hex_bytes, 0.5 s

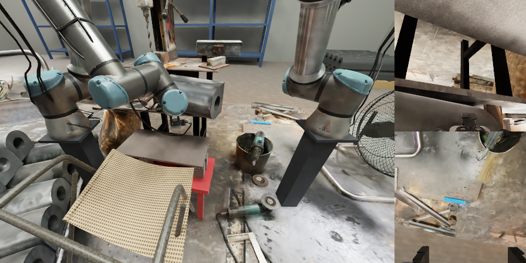R 607 -38 939, 0 88 48, -100 0 0, 88. L -131 334 679, -22 47 85, -97 0 -26, 1. Camera 379, 0 57 82, 100 0 0

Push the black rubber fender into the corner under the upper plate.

8008008008008008000007BE79B87F800800800FF5
